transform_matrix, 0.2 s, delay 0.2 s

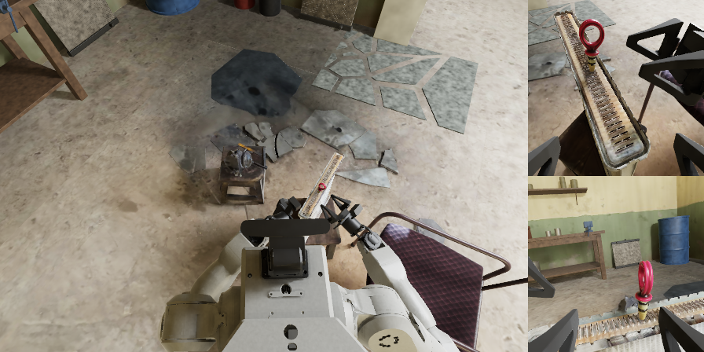R 440 -212 422, 72 66 22, 69 -71 -12, 62. L 403 -101 421, 50 -76 -42, -83 -55 0, 89. Camera -85 43 1460, 53 -1 -85, -3 -100 -1
right matrix: -0.079 0.692 0.718 0.440 -0.233 -0.713 0.662 -0.212 0.969 -0.115 0.218 0.422; gripper: 0.062
left matrix: 0.231 -0.832 0.504 0.403 -0.348 -0.554 -0.756 -0.101 0.909 -0.001 -0.418 0.421; gripper: 0.089

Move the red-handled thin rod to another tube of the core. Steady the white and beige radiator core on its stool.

right matrix: -0.117 0.731 0.672 0.445 -0.285 -0.673 0.683 -0.223 0.951 -0.112 0.287 0.425; gripper: 0.063
